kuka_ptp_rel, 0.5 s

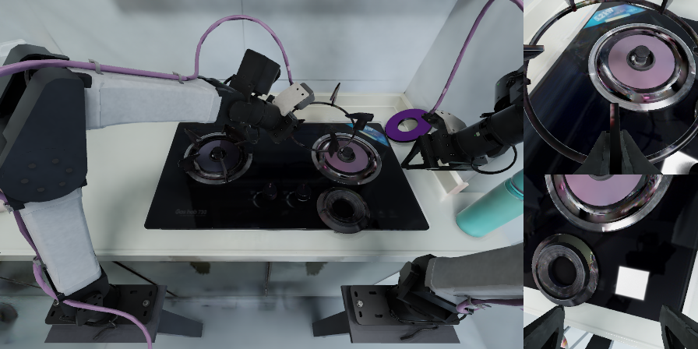R joints -28 80 66 -70 -21 -33, 250 -362 161, 26 28 -92, 15 -96 -25, 65. L joints -42 113 84 -10 15 15, 379 -101 155, 38 -70 -61, -89 -45 -4, 5. Camera -63 -15 544, 60 0 -80, 0 -100 0

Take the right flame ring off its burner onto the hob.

R: PTP_REL {A1 -13.50, A2 7.49, A3 14.77, A4 -12.15, A5 -11.32, A6 -10.79}
R: GRIP(66.2)
L: PTP_REL {A1 -5.84, A2 13.83, A3 19.13, A4 -6.88, A5 -4.92, A6 -4.66}
L: GRIP(0.0)
